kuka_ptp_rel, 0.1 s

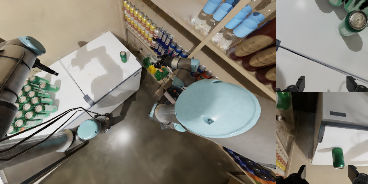R joints 60 -90 141 -158 -34 -68, 514 -188 179, 56 63 -54, -75 67 1, 82. L joints 114 -84 102 -109 -90 53, 422 628 198, 1 0 -100, 50 87 0, 79. Camera 80 -1 757, 26 -4 -97, -6 -100 2

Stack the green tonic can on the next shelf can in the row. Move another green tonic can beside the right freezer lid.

R: PTP_REL {A1 3.97, A2 3.42, A3 -2.41, A4 -4.25, A5 -2.03, A6 4.19}
R: GRIP(82.2)
L: PTP_REL {A1 2.15, A2 1.25, A3 -0.75, A4 -0.50, A5 0.01, A6 2.15}
L: GRIP(79.9)
